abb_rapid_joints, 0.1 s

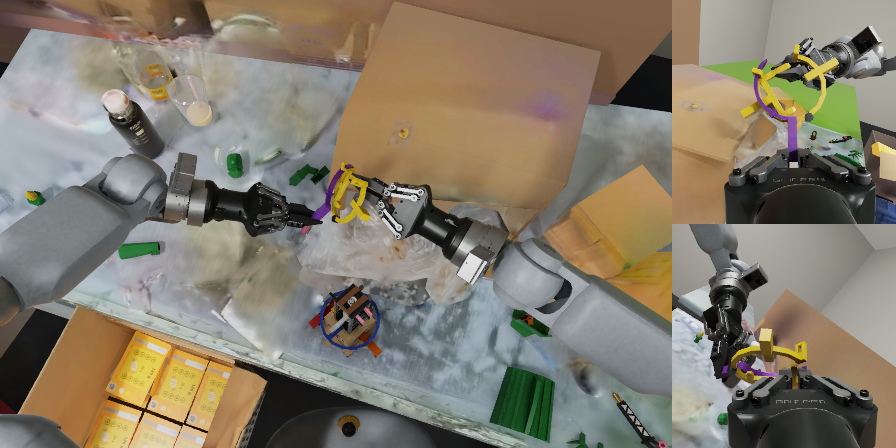R joints -20 28 -30 121 28 -4 -6, 500 -8 400, 59 81 -7, 65 -41 64, 8. L joints -41 -39 108 -85 -96 -10 62, 468 56 322, -8 -95 -30, -97 1 23, 11. Camera 151 36 1158, 34 -1 -94, -4 -100 0
T_ROB_R: MoveAbsJ [-20.0,28.3,-29.9,121.2,27.8,-4.2,-5.5], vmax, fine, tool0;
T_ROB_R: g_MoveTo 7.9;
T_ROB_L: MoveAbsJ [-41.2,-39.0,108.1,-85.2,-95.6,-10.4,61.9], vmax, fine, tool0;
T_ROB_L: g_MoveTo 10.6;

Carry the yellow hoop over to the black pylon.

T_ROB_R: MoveAbsJ [-21.8,28.0,-30.6,123.5,23.0,-5.1,-0.1], vmax, fine, tool0;
T_ROB_R: g_MoveTo 0.0;
T_ROB_L: g_MoveTo 0.0;
